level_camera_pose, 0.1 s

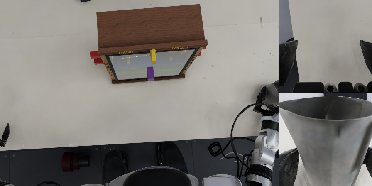R 449 782 133, 36 14 92, 93 1 -36, 82. L -459 763 37, -9 59 80, 89 41 -20, 84. Camera 831, 0 99 17, 100 0 0
R612695283536514592593501464082 L385691259491559580589541480084

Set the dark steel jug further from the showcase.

R612696283535515592593501464041
